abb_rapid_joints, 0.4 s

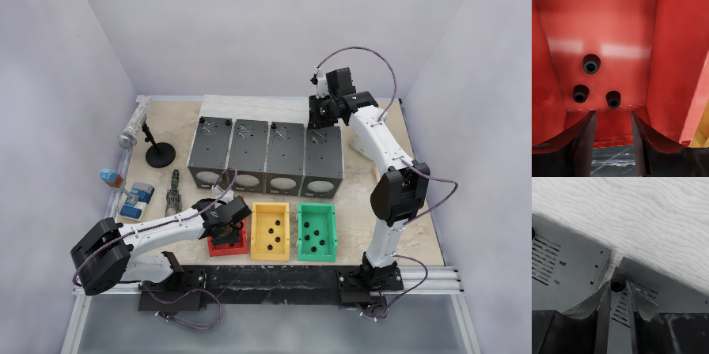R joints 15 110 107 -49 -11 3, 460 -136 212, 54 34 -77, 34 -92 -18, 16. L joints -55 73 37 -43 -12 -60, 121 135 45, 27 -6 -96, 8 -99 8, 33. Camera -143 22 970, 47 -1 -88, 0 -100 1
T_ROB_R: MoveAbsJ [14.9,110.1,107.0,-48.7,-10.5,2.8], vmax, fine, tool0;
T_ROB_R: g_MoveTo 16.1;
T_ROB_L: MoveAbsJ [-55.5,72.7,37.4,-43.3,-11.9,-59.8], vmax, fine, tool0;
T_ROB_L: g_MoveTo 32.8;

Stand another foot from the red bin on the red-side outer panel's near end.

T_ROB_R: MoveAbsJ [15.0,109.7,107.3,-48.7,-10.2,3.0], vmax, fine, tool0;
T_ROB_R: g_MoveTo 10.9;
T_ROB_L: MoveAbsJ [-55.5,72.7,37.4,-43.4,-11.9,-59.8], vmax, fine, tool0;
T_ROB_L: g_MoveTo 33.3;
